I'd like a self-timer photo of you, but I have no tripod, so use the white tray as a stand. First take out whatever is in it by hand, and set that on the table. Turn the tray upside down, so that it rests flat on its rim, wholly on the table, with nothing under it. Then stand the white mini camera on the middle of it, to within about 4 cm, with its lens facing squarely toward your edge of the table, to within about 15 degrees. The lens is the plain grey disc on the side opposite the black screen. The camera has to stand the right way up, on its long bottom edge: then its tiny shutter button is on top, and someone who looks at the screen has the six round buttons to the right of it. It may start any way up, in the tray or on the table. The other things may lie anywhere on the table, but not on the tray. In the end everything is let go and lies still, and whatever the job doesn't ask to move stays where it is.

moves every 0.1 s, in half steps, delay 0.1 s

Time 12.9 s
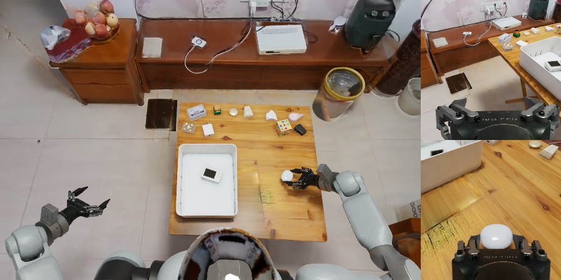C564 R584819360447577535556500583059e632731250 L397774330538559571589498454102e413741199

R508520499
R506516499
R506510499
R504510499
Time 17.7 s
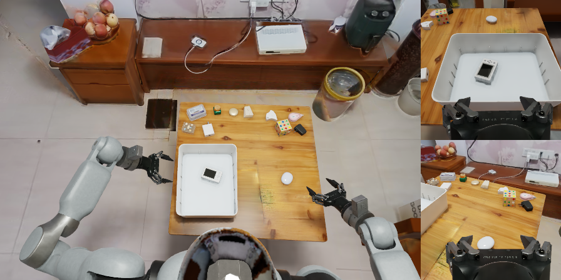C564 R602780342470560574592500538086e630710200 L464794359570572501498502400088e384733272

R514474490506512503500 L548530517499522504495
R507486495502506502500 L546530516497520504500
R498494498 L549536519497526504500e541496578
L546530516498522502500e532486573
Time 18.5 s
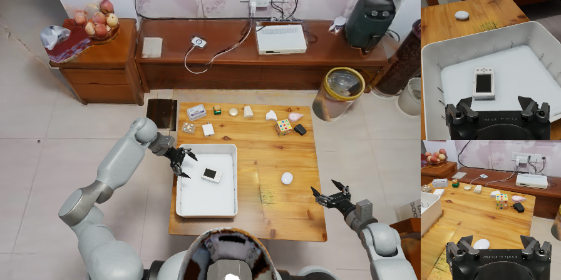C564 R604777341473558577594500533086e626711196 L486806365562575476463500407083e401736299

L527524509e509478530
L516524503
L518518501
L520512504
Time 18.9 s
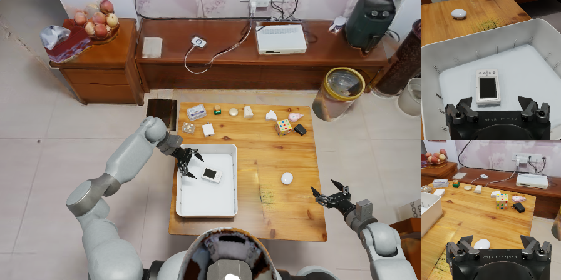C564 R604777341472558577594500533086e626711196 L491810366562575476463500407083e405734305

L514510502e503484517
L509508504e497478518
L502510502
L504508503
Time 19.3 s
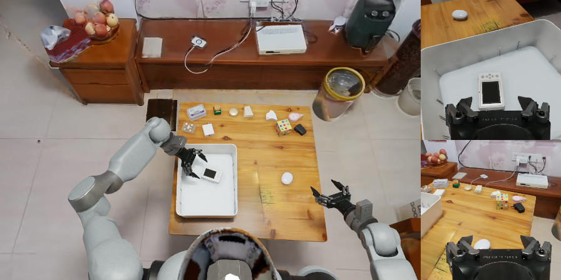C564 R604777341472558577594500533086e626711196 L494812366561575476463500407083e406732307

L508506501
L510506502
L508506501e499484514
L504504501e498482514
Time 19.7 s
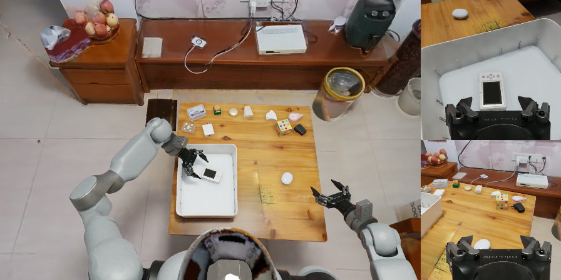C564 R604777341472558577594500533086e626711196 L496813366562575476463500407083e406732308

L493502503
L496502501
hold
hold
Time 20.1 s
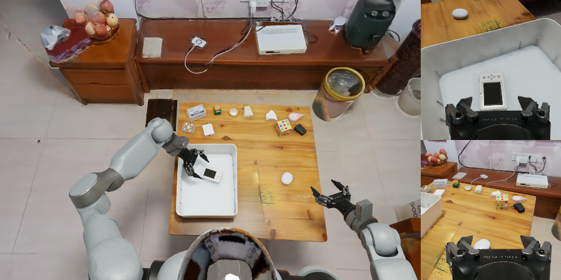C564 R604777341472558577594500533086e626711196 L496813366561575476463500407083e407731309

L517524497500496502500
L536546492500492502500
L531536487
L518524491
L514524501
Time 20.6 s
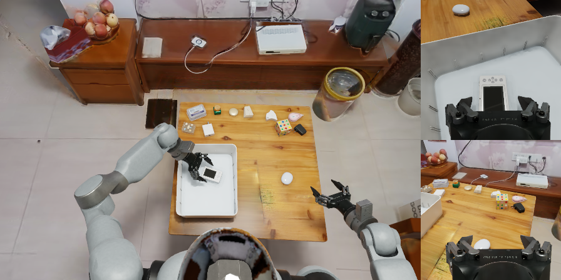C564 R604777341472558577594500533086e626711196 L501820365562576478466500406083e409734308

L519524493
L514520492
L505510497500498500460
L500504498500498500460
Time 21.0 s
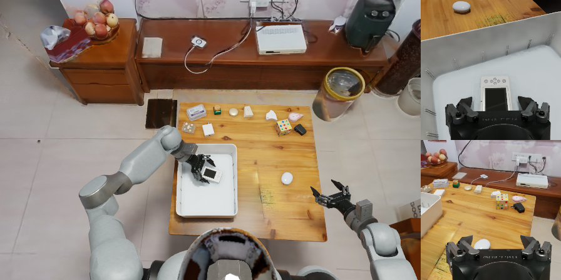C564 R604777341472558577594501533086e626711196 L504823365562575478467500406072e411735309

L500502498500500500460
L500500500500500500476
L500500500500500500476
L500500500500500500476
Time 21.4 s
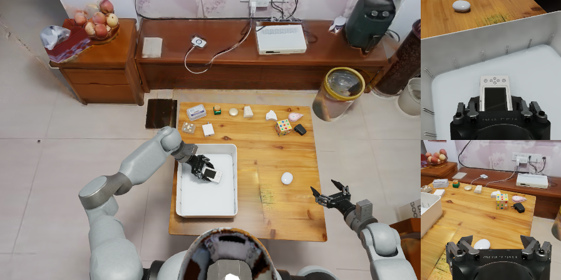C564 R604777341472558577594501533086e626711196 L504823364562575478467499406055e411735308

L502474500
L502450500
L508418501
L514400499
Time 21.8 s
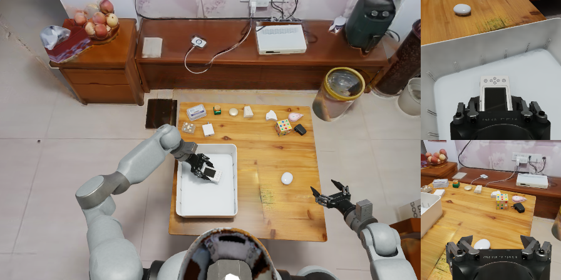C564 R604777341472558577594501533086e626711196 L503815364561576478468498405055e408732308

L521390494
L524390490
L518434493
L509476497
